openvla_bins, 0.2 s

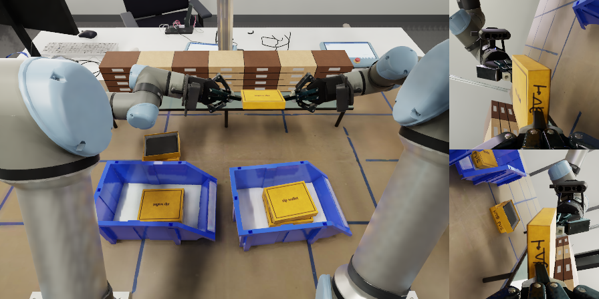R 197 -163 809, -97 17 20, -25 -82 -51, 0. L 41 -164 810, 97 15 21, -24 83 51, 0. Camera 759, 0 -62 -78

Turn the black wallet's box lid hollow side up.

128 128 128 73 138 139 0 128 128 128 73 119 116 0
